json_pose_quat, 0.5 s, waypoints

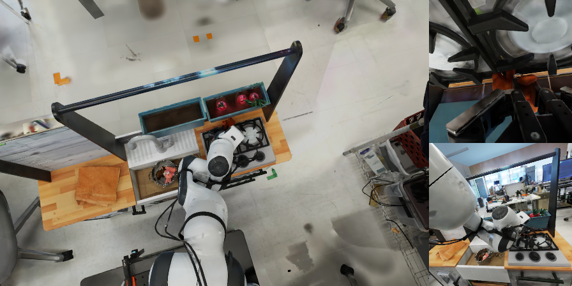R 765 -324 162, 58 -25 -78, 31 95 -7, 17. Camera 451 -199 1232, 24 -6 -97, -25 -97 0
{"arm": {"position": [0.765, -0.324, 0.162], "rotation": [0.322, 0.137, 0.933, -0.086], "gripper": 0.017}}

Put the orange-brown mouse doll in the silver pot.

{"arm": {"position": [0.733, -0.307, 0.205], "rotation": [0.318, 0.142, 0.933, -0.084], "gripper": 0.000}}
